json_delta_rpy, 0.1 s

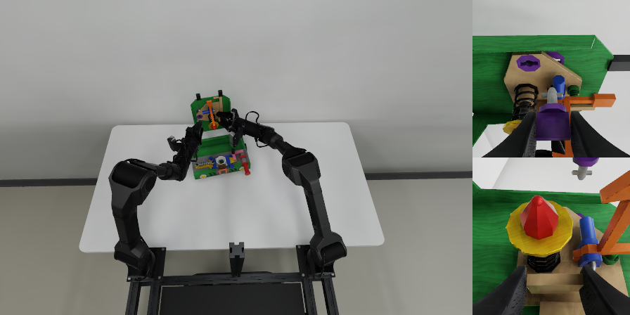R 546 46 166, 46 89 -5, 5 3 100, 40. L 478 127 190, 95 -32 -4, 4 1 100, 23. Camera -126 -9 991, 50 -1 -87, -2 -100 1

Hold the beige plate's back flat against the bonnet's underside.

{"right": {"position": {"x": 0.0, "y": 0.4, "z": 1.8}, "grip": 0.00}, "left": {"grip": 0.00}}
